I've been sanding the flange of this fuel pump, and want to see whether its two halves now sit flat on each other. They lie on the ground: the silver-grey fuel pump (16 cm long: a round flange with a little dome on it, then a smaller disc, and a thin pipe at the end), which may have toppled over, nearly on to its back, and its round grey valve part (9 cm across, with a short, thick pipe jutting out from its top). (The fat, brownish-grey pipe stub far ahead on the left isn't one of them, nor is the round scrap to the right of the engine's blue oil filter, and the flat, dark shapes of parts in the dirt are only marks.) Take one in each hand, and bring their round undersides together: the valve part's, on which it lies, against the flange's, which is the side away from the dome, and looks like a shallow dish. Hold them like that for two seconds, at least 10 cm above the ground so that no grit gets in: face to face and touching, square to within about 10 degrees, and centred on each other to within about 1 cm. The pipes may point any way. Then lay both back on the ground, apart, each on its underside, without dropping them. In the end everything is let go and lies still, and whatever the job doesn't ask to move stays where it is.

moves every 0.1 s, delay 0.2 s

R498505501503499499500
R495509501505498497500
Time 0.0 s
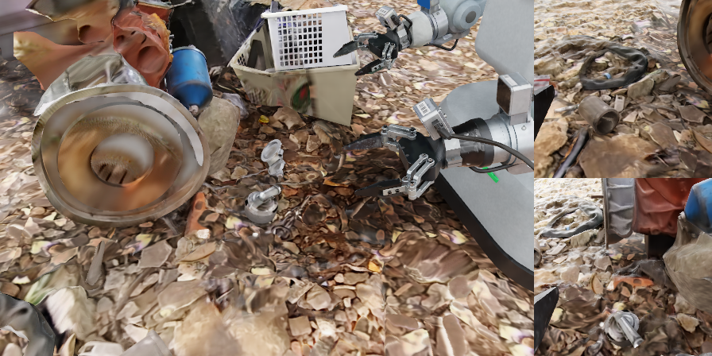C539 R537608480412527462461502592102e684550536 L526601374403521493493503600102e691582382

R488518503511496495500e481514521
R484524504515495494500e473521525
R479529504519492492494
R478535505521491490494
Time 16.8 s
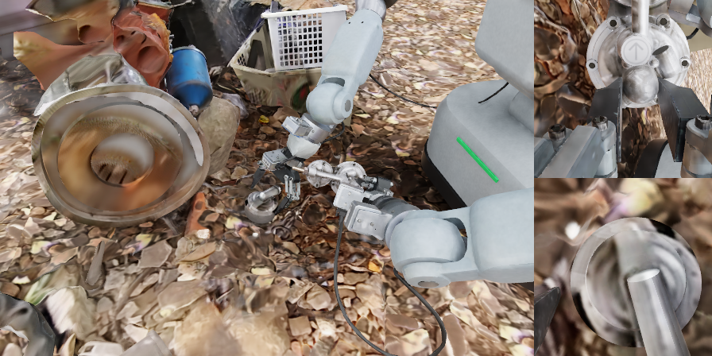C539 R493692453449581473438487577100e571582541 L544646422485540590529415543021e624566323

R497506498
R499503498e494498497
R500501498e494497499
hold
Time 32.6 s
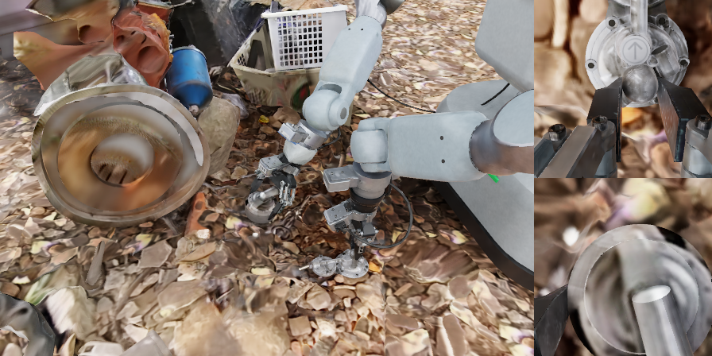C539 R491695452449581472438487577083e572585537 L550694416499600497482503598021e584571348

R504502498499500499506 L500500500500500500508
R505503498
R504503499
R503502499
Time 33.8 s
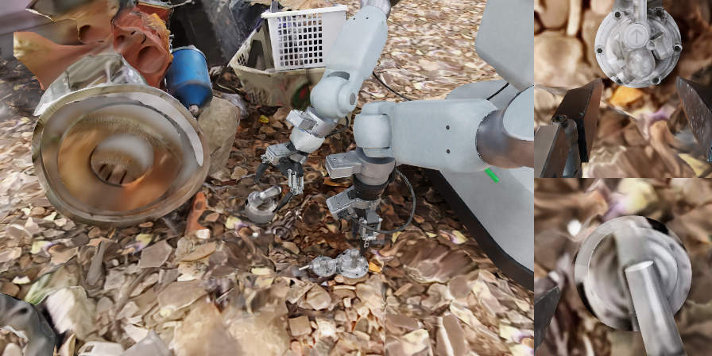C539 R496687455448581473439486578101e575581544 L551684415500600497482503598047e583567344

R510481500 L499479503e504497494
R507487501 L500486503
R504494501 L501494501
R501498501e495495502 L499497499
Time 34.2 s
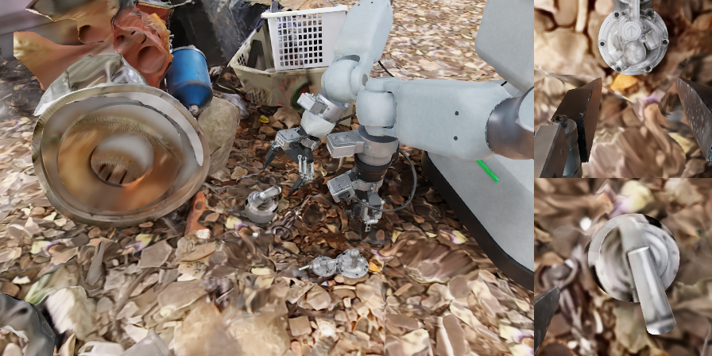C539 R501679456448581473438487577101e575577550 L550674416499600497482503598047e584564341

Re495496501 L499499500
R498498501
R497498501
R498498501
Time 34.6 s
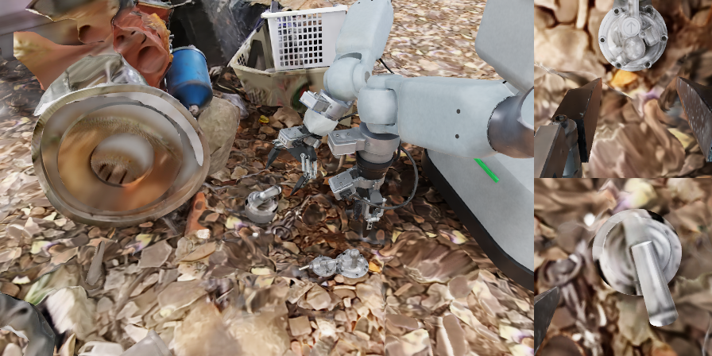C539 R502678456449581472438487577101e575576551 L551673416499600497482503598047e584564340

R498498500
hold
hold
hold
hold
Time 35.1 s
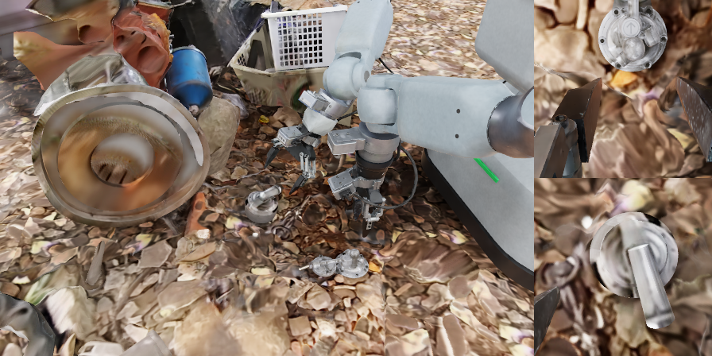C539 R502678456448581473438487577101e575576551 L550673416499600497482503598047e584564340

hold
hold
hold
hold
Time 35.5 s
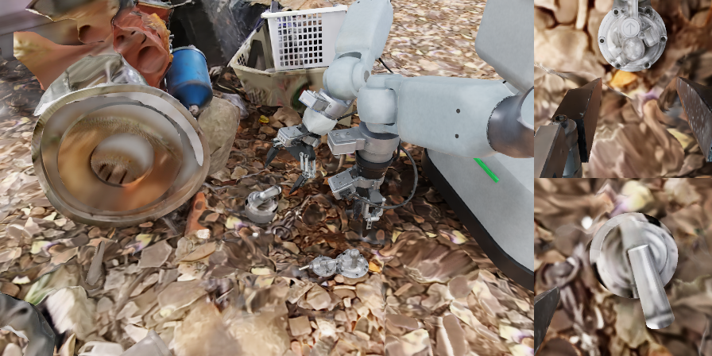C539 R502677456448581473438487577101e575576551 L550673416499600497482503598047e584564340

hold
hold
hold
hold
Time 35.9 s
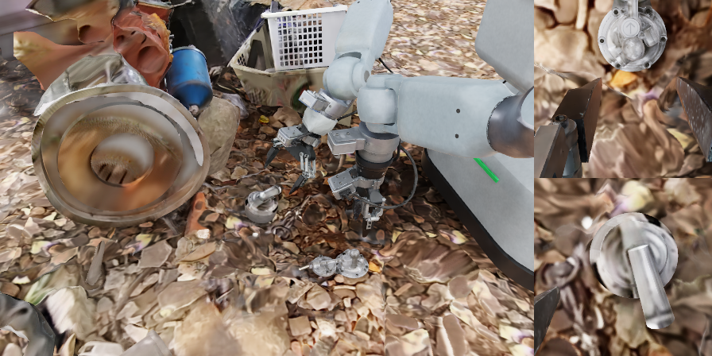C539 R502677456448581473438487577101e575576551 L550673416499600497482503598047e584564340

hold
hold
hold
hold
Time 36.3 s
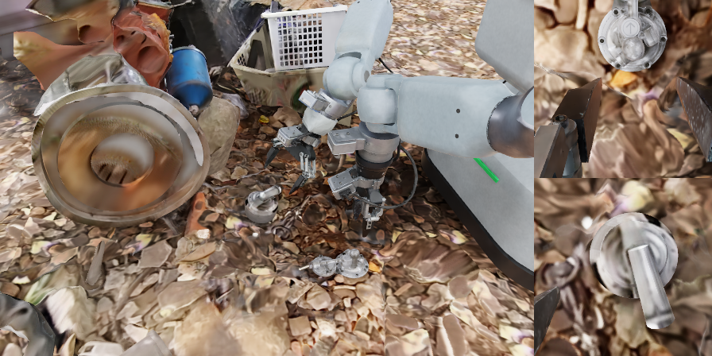C539 R502677456448581473438487577101e575576551 L550673416499600497482503598047e584564340

done
